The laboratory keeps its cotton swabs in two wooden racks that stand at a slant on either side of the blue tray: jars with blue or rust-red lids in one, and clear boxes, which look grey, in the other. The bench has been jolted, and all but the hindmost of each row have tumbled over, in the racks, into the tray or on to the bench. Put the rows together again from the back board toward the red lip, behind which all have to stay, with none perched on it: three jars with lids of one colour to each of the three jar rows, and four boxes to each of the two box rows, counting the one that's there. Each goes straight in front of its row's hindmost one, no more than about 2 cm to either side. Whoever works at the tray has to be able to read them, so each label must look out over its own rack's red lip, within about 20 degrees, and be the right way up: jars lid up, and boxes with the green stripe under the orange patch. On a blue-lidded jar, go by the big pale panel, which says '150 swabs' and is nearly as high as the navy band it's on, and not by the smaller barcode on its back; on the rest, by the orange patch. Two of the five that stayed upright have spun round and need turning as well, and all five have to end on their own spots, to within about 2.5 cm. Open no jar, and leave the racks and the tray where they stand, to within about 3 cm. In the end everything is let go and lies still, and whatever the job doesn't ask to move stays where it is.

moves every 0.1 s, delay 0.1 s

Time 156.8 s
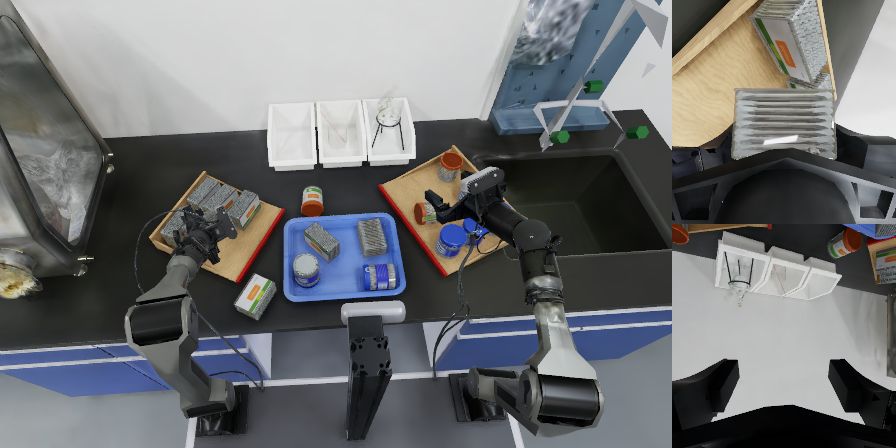C556 R559674390453533582413502450083 L411730402480567571468427560068

L486503502485507522490
L487503502485507522490
L488502502485508521490
L488501501484508520490
L488500500483509520490
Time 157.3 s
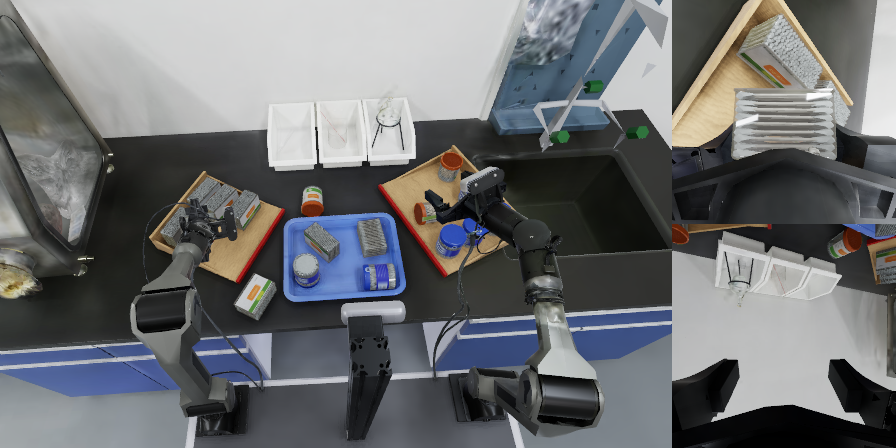C556 R559674390453533582413502450084 L408732403470575560492436576068

L489500500482510520490
L490500499482510519490
L491500498481510518490
L491499497480511518490
L492499497480511517490
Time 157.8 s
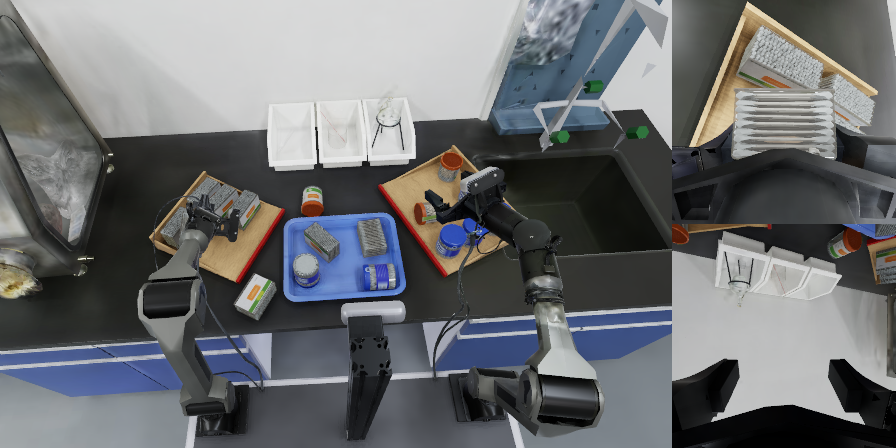C556 R559674390453533582413502450084 L407733404465581547512454588068

L493498496480512516490
L493498495479512515490
L494497495479512514490
L495496494479512514490
L495495494481511512490
